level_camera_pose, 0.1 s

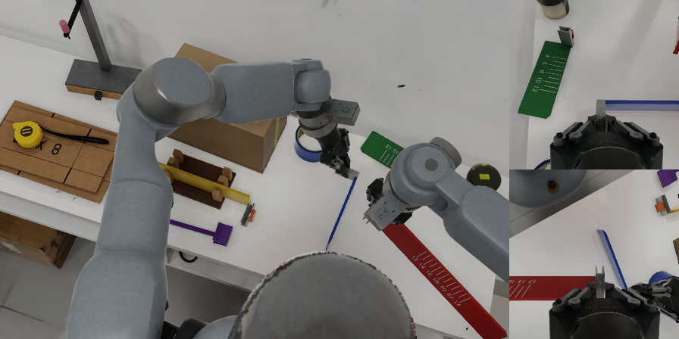R 239 1131 468, -7 98 21, -67 -20 72, 13. L 208 1241 608, 39 90 -18, -41 -1 -91, 13. Camera 1300, 0 90 44, 100 0 0
R560783367493598521433480572013 L552810402539590482459499409013

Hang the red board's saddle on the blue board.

R556786366502598521422488562000 L552810402539590482459499409000
